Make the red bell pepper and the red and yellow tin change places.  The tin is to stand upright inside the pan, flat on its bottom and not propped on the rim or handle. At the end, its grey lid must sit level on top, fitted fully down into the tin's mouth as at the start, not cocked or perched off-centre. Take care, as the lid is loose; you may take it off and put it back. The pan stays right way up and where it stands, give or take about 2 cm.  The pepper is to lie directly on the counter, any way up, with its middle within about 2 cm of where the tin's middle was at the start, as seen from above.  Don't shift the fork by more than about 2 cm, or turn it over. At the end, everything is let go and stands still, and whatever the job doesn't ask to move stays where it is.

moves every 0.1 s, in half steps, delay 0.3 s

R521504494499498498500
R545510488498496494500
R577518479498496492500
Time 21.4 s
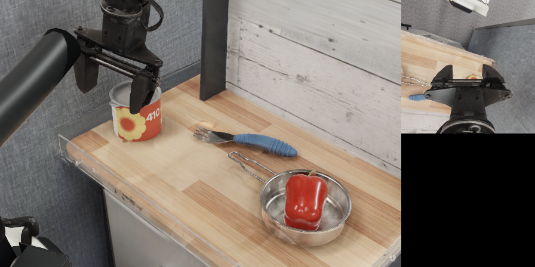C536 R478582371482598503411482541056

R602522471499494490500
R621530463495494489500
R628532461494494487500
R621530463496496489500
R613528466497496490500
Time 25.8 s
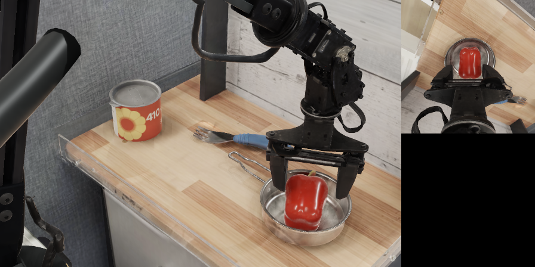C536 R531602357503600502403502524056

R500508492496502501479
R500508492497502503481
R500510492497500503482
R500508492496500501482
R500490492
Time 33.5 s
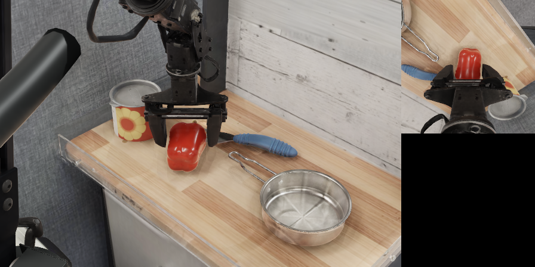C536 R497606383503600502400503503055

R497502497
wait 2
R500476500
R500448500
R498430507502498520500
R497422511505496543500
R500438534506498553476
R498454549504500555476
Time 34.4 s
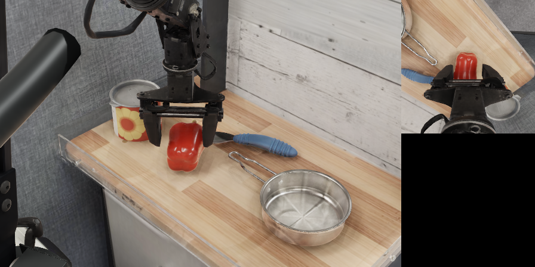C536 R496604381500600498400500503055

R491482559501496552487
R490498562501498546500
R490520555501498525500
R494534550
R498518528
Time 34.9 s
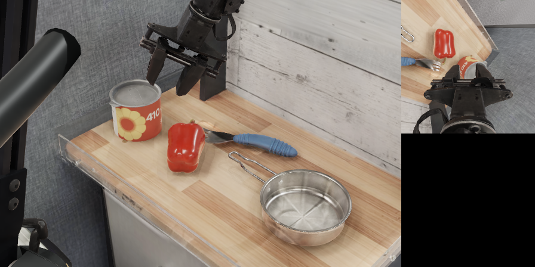C536 R490589392452588499412452498032

R497500509
R503492503
R505494503
R505494503
R506494505
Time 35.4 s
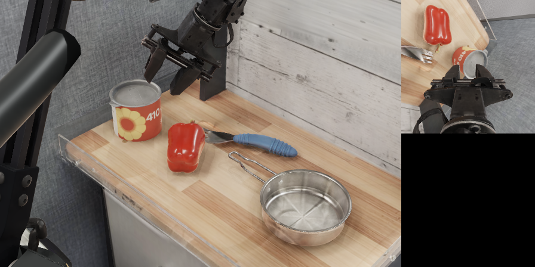C536 R488594398445583497417445497032

R505496503
R506494505
R505494503
R505496503
R506494505
R505496503
R505496503
R505494503
R505496503
R505496503
R505494503
R505494503
R505496503
R505496503
R503496503
R503498503
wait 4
R494512502
R490526503
R492532500
R489536499
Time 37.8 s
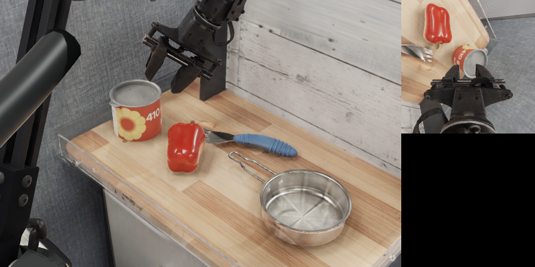C536 R489593399445584498416445497032

R489532497
R493526496
R495520497
R495516497
R494512495496500501468
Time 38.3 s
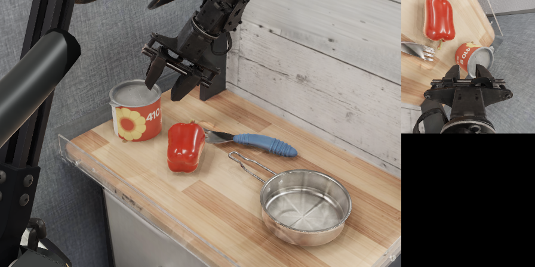C536 R488598400447584501416447497032

R495510497498500501468
R496510495498498501483
R498514492496498501492
R498512494496498499492
R498512492496498499492
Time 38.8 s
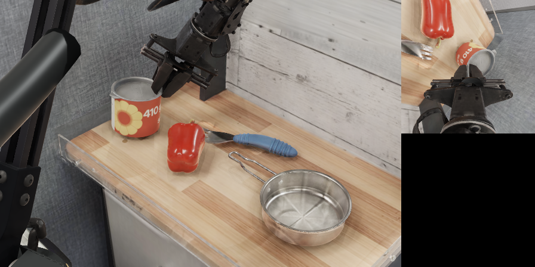C536 R488598401445584503416445497008

R498500492
R498486492
R498466494
R498454494
R499438496
R500430500
R502460499
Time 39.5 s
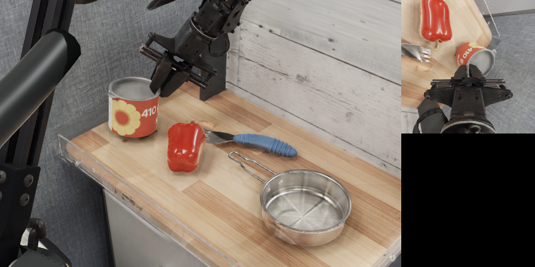C536 R487597400444583500417444497008

R501492498
R499504496
R499504496
R499502496
R499502496
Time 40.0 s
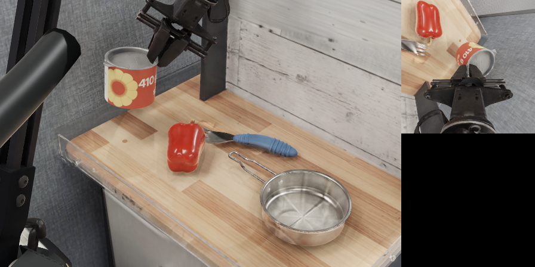C536 R487586400444583501417444497008

R499502496
R501502496
hold
hold
hold
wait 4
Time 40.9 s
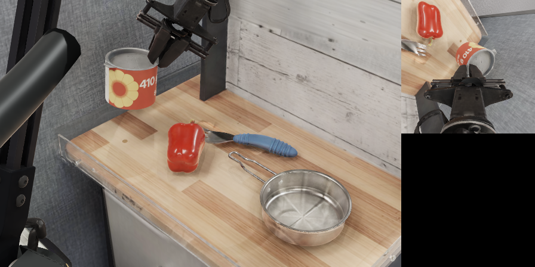C536 R487586400445583500417445497008

R510484491500506500493
R521470479501510498493
R545466457503516497493
R568472435501524498493
R584488420501528498493
R589496414501528498493
R590502412503528495493
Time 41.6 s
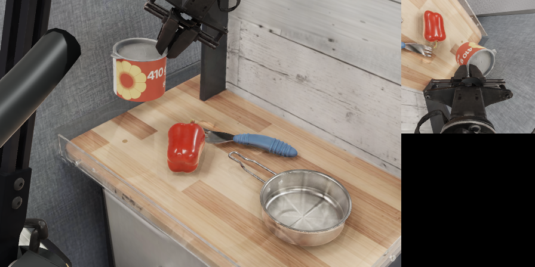C536 R490582397447585504415447499008

R591502414503528495493
R588504417503528495493
R586506417503526495493
R575508425503524495493
R569510433503522495493
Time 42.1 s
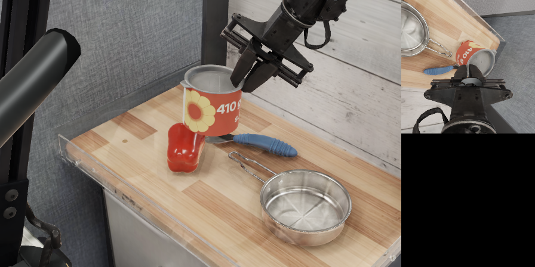C536 R514581375452586518417449523008

R558518445503518497493
R550526451501516498493
R543530462501512498493
R535532471503510497493
R520520483501506498493
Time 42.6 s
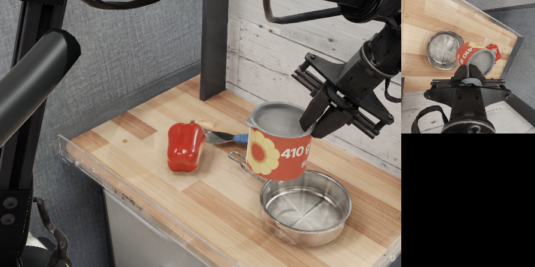C536 R530583359459587527421451538008

R507504496
hold
hold
hold
hold
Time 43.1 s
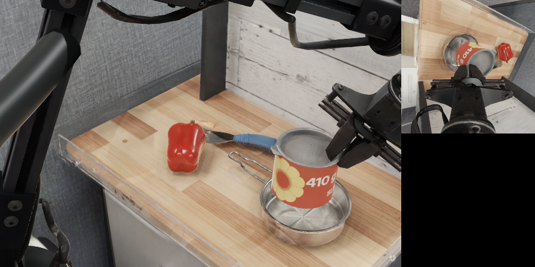C536 R535588354462588529423452542008

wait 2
R502514499
R502528499
R500538500
R500540500
R498536499
R493534498
R493526498
R495520497
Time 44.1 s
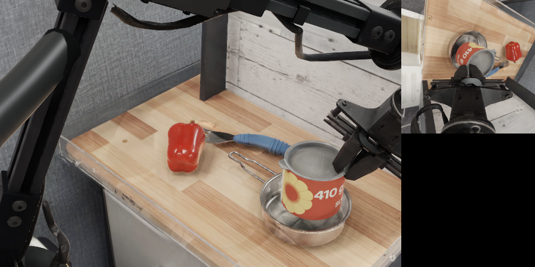C536 R537593355465589530421455541008

R495514497501500502524
R493508498501500502524
R495506497501502504518
R496504499
R498504499
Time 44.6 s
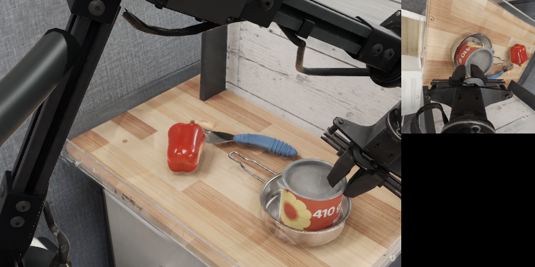C536 R537597354465589529421455541021

R498504499
R496504499
R496502499
R496502499
R496502499
R496502499
R496502499
hold
R496502499
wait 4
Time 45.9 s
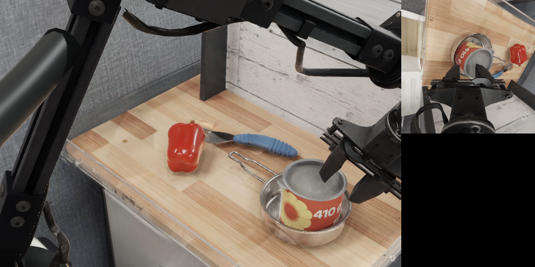C536 R537597354464589529421455541031

R503480497
R509460495
R492444507496494493500
R477432520492488481500
R441456545488480474525
R412488569484472469525
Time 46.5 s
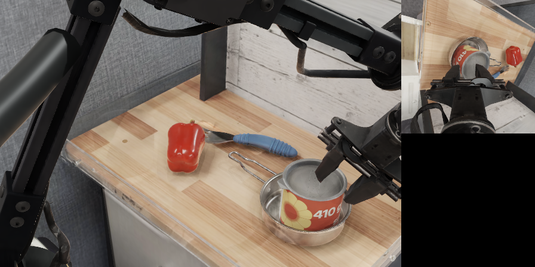C536 R536595354461587530423452541031

R399510573482470470513
R404512569484472469500
R412512562487474472500
R419512556488474474500
R429514549489478476500
